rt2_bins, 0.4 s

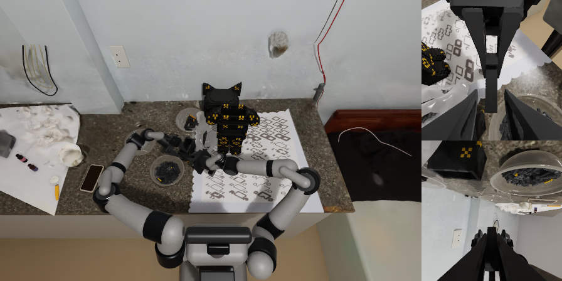R 404 114 173, 50 71 -49, -85 51 -14, 13. L 424 148 174, -31 -71 -63, -86 50 -13, 35. Camera -121 22 1140, 54 -1 -84, -1 -100 0

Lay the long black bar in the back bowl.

0 128 128 128 128 128 128 255 128 128 127 127 129 128 255
